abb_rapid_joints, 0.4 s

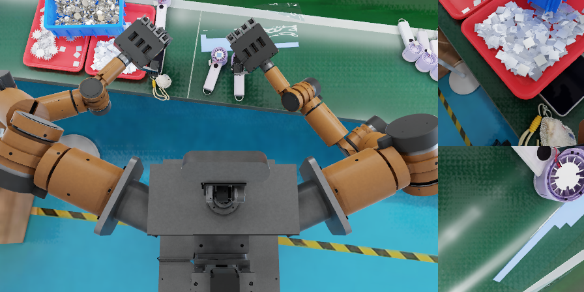R joints 126 -90 -105 -63 41 -6 -49, 528 -67 110, 32 4 -95, -95 -1 -32, 4, tips -96 -84 137, -84 -92 130, -49 -95 127, -37 -90 43, -19 -109 35. L joints -105 -43 -46 114 -138 32 -72, 495 240 116, 7 8 -99, 99 -8 7, 63, tips -95 71 152, -112 136 153, -88 155 151, -37 90 42, -19 109 35. Camera -154 20 1358, 23 -1 -97, 0 -100 1
T_ROB_R: MoveAbsJ [126.1,-89.6,-105.5,-63.1,41.0,-5.7,-49.3], vmax, fine, tool0;
T_ROB_R: g_MoveTo 3.8;
T_ROB_R: Set_thumb [-96.1,-84.5,137.2];
T_ROB_R: Set_index [-83.5,-92.5,129.9];
T_ROB_R: Set_middle [-49.3,-94.7,127.0];
T_ROB_R: Set_ring [-37.1,-90.3,43.0];
T_ROB_R: Set_little [-18.7,-108.9,35.1];
T_ROB_L: MoveAbsJ [-104.6,-43.5,-46.2,114.4,-137.6,32.4,-71.6], vmax, fine, tool0;
T_ROB_L: g_MoveTo 63.2;
T_ROB_L: Set_thumb [-95.0,71.0,151.6];
T_ROB_L: Set_index [-112.1,136.4,153.4];
T_ROB_L: Set_middle [-87.8,154.8,151.3];
T_ROB_L: Set_ring [-36.8,90.4,42.4];
T_ROB_L: Set_little [-18.6,109.2,34.5];

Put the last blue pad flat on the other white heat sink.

T_ROB_R: MoveAbsJ [127.5,-86.8,-111.1,-56.6,38.6,-12.4,-41.4], vmax, fine, tool0;
T_ROB_R: g_MoveTo 3.4;
T_ROB_R: Set_thumb [-96.0,-84.4,137.2];
T_ROB_R: Set_index [-83.3,-92.4,130.4];
T_ROB_R: Set_middle [-49.6,-95.3,127.4];
T_ROB_R: Set_ring [-37.6,-90.7,42.3];
T_ROB_R: Set_little [-18.8,-109.1,35.2];
T_ROB_L: g_MoveTo 62.4;
T_ROB_L: Set_thumb [-94.4,71.6,151.1];
T_ROB_L: Set_index [-112.4,136.8,153.4];
T_ROB_L: Set_middle [-88.0,155.1,151.2];
T_ROB_L: Set_ring [-37.1,90.7,42.3];
T_ROB_L: Set_little [-18.7,109.4,34.6];
